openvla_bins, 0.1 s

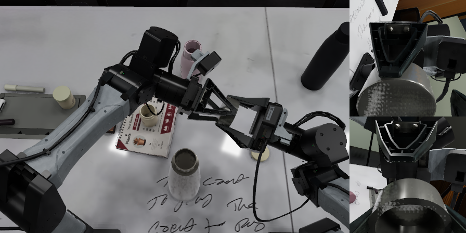R 108 -7 654, -92 -39 0, 39 -92 11, 59. L 99 -8 644, 92 40 0, 5 -12 -99, 85. Camera 900, -1 -42 -91

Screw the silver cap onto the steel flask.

128 128 128 128 128 128 47 128 128 128 128 128 128 223
